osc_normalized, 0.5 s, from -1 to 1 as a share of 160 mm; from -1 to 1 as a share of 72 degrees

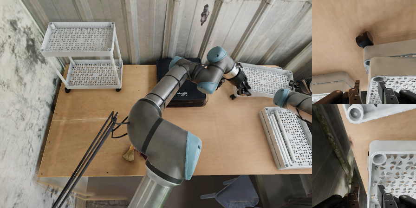R 630 -693 83, 56 -14 -82, 25 97 0, 35. L 604 -447 81, -18 -72 -67, 97 -24 0, 35. Camera 117 55 891, 47 -4 -88, -4 -100 2

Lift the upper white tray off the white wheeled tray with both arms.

[-0.002, -0.001, -0.002, 0.000, 0.000, 0.000, 1.00, -0.003, 0.000, -0.002, 0.000, 0.000, 0.000, 1.00]
